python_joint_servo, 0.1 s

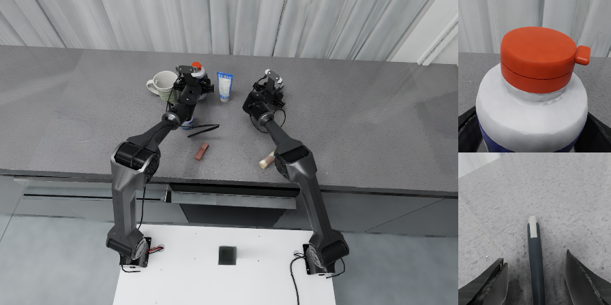R joints 23 146 -132 -61 60 96, 614 -175 20, 72 -48 -50, -61 -78 -13, 45. L joints -22 119 -92 -80 -16 70, 589 138 103, 94 -4 -33, -4 -100 0, 63. Camera -109 8 795, 48 0 -88, 3 -100 2
right.servo_j([0.406, 2.544, -2.308, -1.056, 1.050, 1.671])
right.gripper.move(0.045)
left.servo_j([-0.382, 2.074, -1.613, -1.402, -0.273, 1.214])
left.gripper.move(0.063)

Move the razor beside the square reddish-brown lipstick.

right.servo_j([0.390, 2.543, -2.305, -1.042, 1.054, 1.645])
right.gripper.move(0.039)
left.servo_j([-0.372, 2.030, -1.618, -1.362, -0.257, 1.125])
left.gripper.move(0.022)
